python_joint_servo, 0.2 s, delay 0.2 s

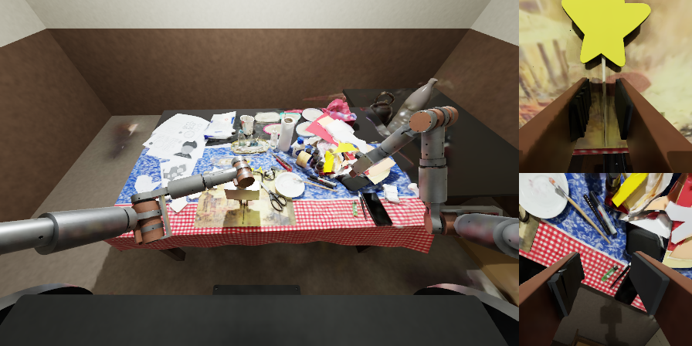R joints -66 59 102 -111 40 125 -13, 600 -407 212, 18 11 -98, 51 -86 0, 44. L joints -125 -100 151 -64 -26 90 -69, 559 63 22, 0 0 -100, -3 -100 0, 22. Torso joints 563. Base. Head 0 52. Camera 154 -4 769, 61 -1 -79, 0 -100 1
right.servo_j([-1.154, 1.034, 1.781, -1.931, 0.700, 2.189, -0.226])
right.gripper.move(0.044)
left.servo_j([-2.190, -1.745, 2.629, -1.125, -0.459, 1.564, -1.197])
left.gripper.move(0.022)
torso.move(0.563)
base.move(0.000, 0.000, 0.000)
head.move(0.000, 0.906)

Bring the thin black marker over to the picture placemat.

right.servo_j([-1.053, 1.063, 1.570, -1.724, 0.644, 2.081, -0.367])
right.gripper.move(0.038)
left.servo_j([-2.211, -1.700, 2.628, -1.267, -0.494, 1.654, -1.161])
base.move(0.000, 0.000, -0.002)
